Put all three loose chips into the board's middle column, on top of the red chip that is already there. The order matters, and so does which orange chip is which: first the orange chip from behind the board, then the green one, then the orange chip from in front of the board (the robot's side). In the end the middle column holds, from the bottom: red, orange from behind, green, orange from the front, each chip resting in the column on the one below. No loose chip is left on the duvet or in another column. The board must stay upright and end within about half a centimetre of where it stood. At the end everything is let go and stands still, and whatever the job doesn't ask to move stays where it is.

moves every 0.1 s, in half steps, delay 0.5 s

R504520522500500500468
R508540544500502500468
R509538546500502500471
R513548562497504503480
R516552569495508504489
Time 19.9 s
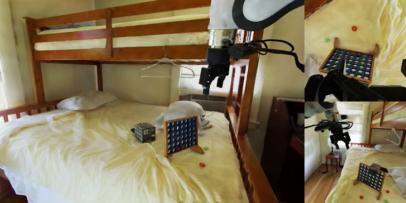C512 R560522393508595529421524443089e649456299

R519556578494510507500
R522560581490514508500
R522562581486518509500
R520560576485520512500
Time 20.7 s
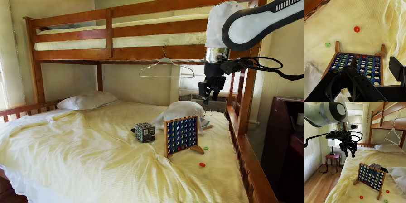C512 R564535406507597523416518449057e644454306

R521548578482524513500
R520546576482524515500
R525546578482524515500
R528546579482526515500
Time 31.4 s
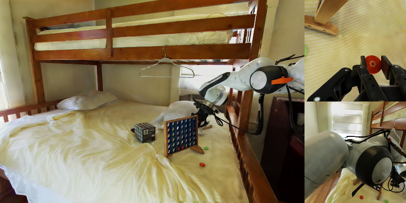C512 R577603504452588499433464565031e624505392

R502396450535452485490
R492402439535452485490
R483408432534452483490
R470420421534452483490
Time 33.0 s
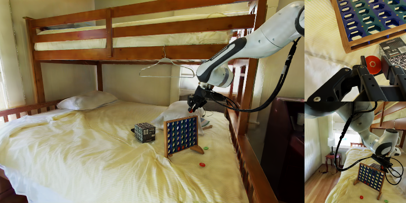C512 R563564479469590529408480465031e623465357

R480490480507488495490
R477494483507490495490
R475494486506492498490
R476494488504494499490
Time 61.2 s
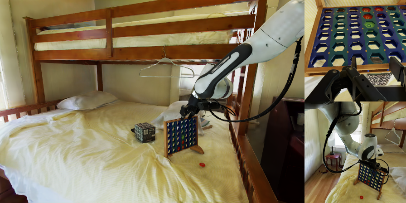C512 R552573462474590535414495449058e621463351

R525544476454536498500
R523546476454536498500
R521548477454538498500
R519548478454538496500
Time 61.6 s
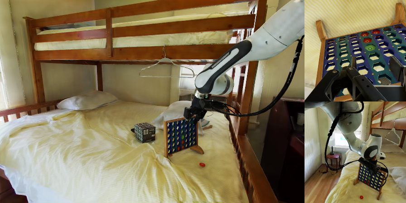C512 R559578454479597514408485465058e622463352

R517548478454538496500
R516546479454540496500
R514546482454540496500
R514546482456540496500
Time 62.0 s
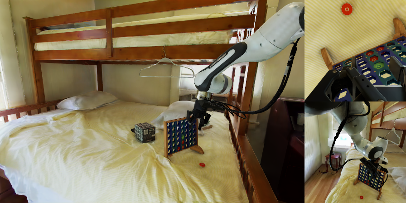C512 R564584449481598495403480482058e621465356

R514546482456540496500
R512548481456542496500
R509548479456542496500
R509548479456542496500
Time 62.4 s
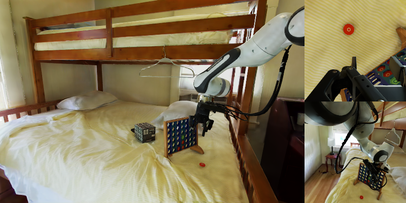C512 R568592445481595477402481503058e620470363

R507548480456542496500
R506548481456542496500
R502548482457542495500
R500546483457540495500
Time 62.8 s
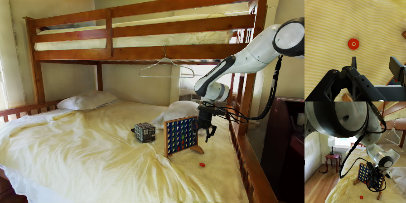C512 R571598442477590462403484520058e620476370

R496534489468532495500
R495528491476524494500
R491522493483518496500
R490518491485514495500
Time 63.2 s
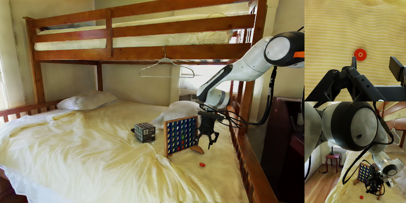C512 R573607438469580448410493542058e621484378

R490516491488514496500
R492514490488512496500
R495514491488512496500
R495514491490512495500
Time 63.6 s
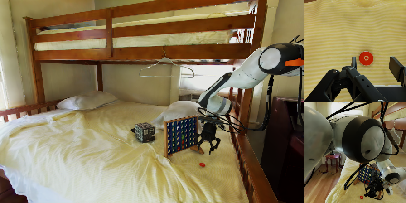C512 R574614436463572442416500554058e622490383

R495512493490512497500
R494508496490512497500
R495502498492510497500
R496500500492508497500
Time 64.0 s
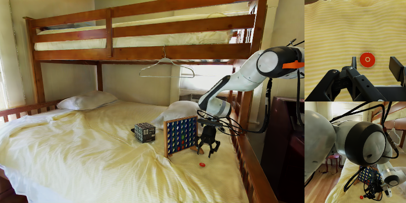C512 R573616435462570440417502556058e622492385

R496496500494508496500
R495496498494508496500
R495494498494508496500
R495496498495506498500
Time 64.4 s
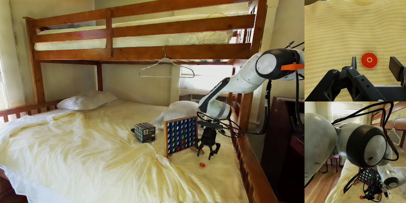C512 R573619433460569439418504557058e621494386

R497496499
hold
hold
hold
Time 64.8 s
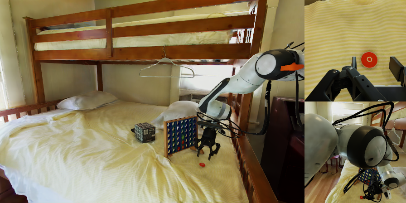C512 R573619434460569439419505559058e622494386

hold
R497512493501500504500
R495520487
R494526483501500508500
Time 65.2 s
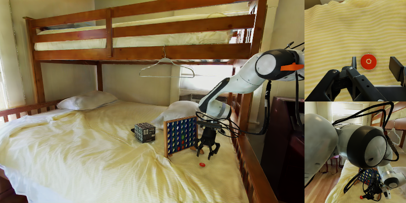C512 R572619433459568439420506560058e621494386

R494528483503498507500
R495522487505498507500
R496522489507498506500
R496520491507498506500
R495522491508498505500
R495526491508498505500
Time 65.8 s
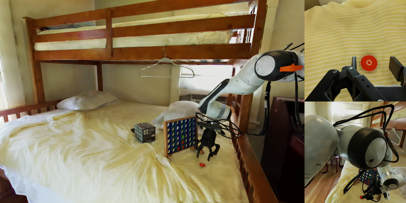C512 R572620433458567438421507561058e621495386

R495524491508498503500
R495520493508498503500
R496514495508498503500
R496510495508498503500
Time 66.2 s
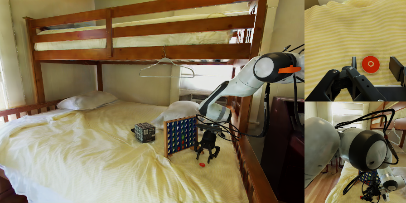C512 R571622431457565438421506561058e621497387

R497508497508498503500
R497508497508498503500
R498506494506498504500
R500502496
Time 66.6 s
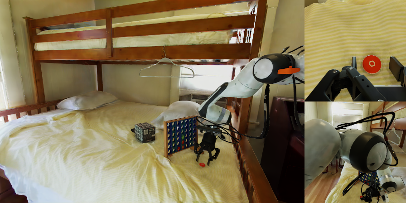C512 R571625430457565438421506561058e621498388

R503496497
R504494499
R502492499
R500492500
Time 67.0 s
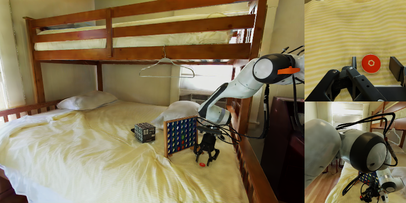C512 R571626430457566439420504560058e621498388

R499492498
R499496498
hold
hold
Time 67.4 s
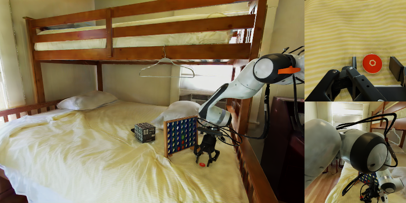C512 R571627430456566439420502560058e621498388

hold
hold
hold
hold
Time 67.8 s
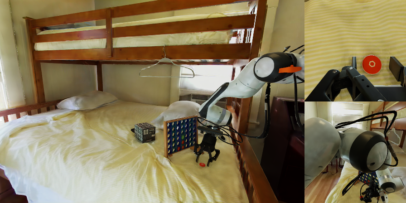C512 R571626430456566439420502560058e622497387

R501502502499500498460
R501502502499500498460
R501502502499500498460
R501502502499500498460
R501502502499500498464
R501502502499500498470
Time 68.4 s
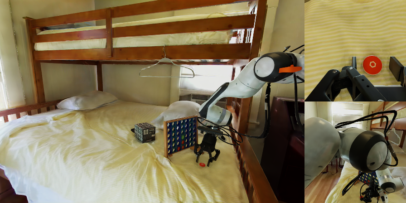C512 R571626430456566439420502560058e622497387

R501502502499500498470
R501502502499500498470
hold
hold
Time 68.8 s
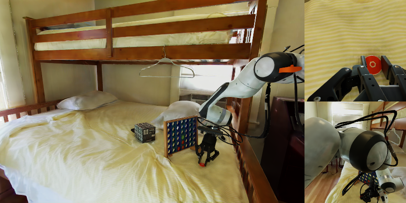C512 R571626430456566439420502560031e622497387

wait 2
R501474508506496500490
R502446516511494500490
R498426522522486500490
R498412522533478502490
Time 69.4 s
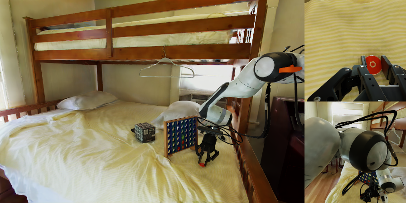C512 R571626430456566439420502560031e622497387

R494412519541472501490
R494418513546468502490
R496426506548466501490
R497432503548466501490
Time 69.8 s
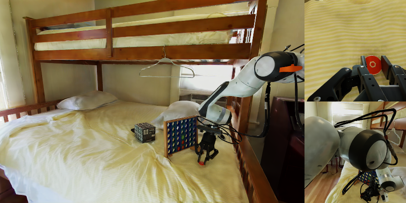C512 R570623431456567440420501560031e621495386

R499434503548464501490
R501436504548464501490
R501436504548464501490
R500438506548464501490
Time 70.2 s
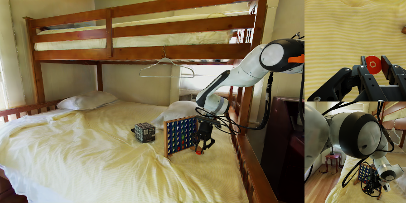C512 R567612437461576448415492552031e620487381

R500438504547464499490
R498440505547464499490
R496440506546462497490
R496442506546462497490
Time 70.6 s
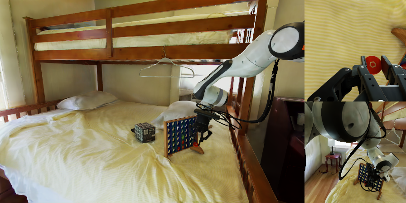C512 R563602442468588464408480534031e619477371

R497444508548462497490
R497444508547462495490
R497446508545462496490
R497446508545462496490
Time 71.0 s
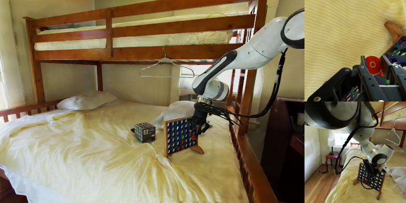C512 R561593447472594481404475515031e619471363

R495448510545460494490
R496450512545460494490
R494450513544460492490
R492452514544460492490
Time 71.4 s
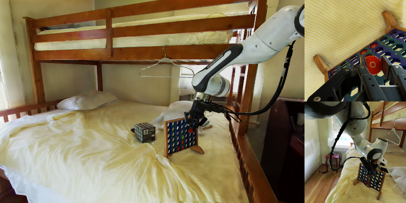C512 R557584451475597500403475494030e620466356

R490452514544460492490
R487452516544460492490
R486466514534468494490
R489478511523476493490
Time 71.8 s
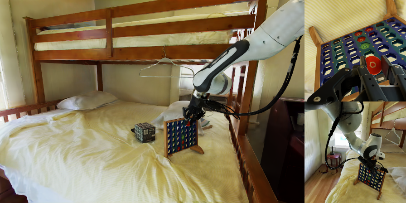C512 R554576455476595518405481474030e621463351

R492490507515482494490
R495494508512484493490
R493498509511486494490
R492500512509486495490
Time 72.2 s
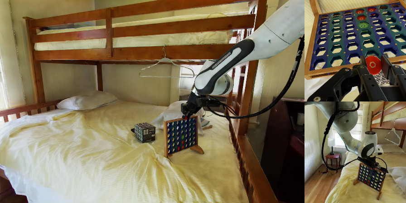C512 R551569460473590534411490456030e621461349

R490500514509488495490
R489502517507488495490
R491504516507490495490
R494506513505490496490
